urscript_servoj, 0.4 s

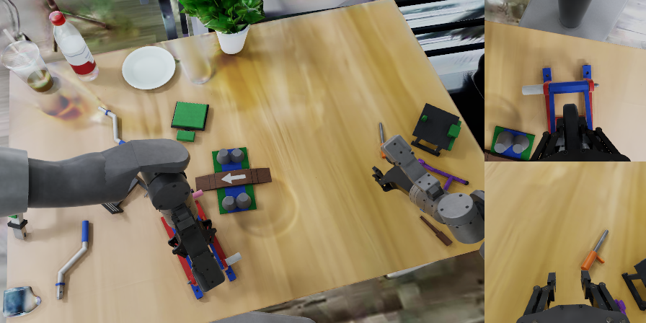R joints 42 60 -75 -88 44 17 0, 529 -273 62, 69 28 -67, 62 -71 35, 33. L joints -104 43 128 -115 -17 5 -59, 276 127 123, -20 -13 -97, -56 83 0, 20. Camera 123 25 878, 43 4 -90, 10 -100 0
servoj([0.7391, 1.0483, -1.3084, -1.5324, 0.7638, 0.2899, -0.0043]) # right
rq_move(139) # right
servoj([-1.8179, 0.7486, 2.2258, -2.0013, -0.2981, 0.0887, -1.0282]) # left
rq_move(185) # left

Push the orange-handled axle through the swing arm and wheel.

servoj([0.5002, 0.9503, -1.0809, -1.4955, 1.0759, 0.2085, -0.3122]) # right
rq_move(141) # right
rq_move(255) # left
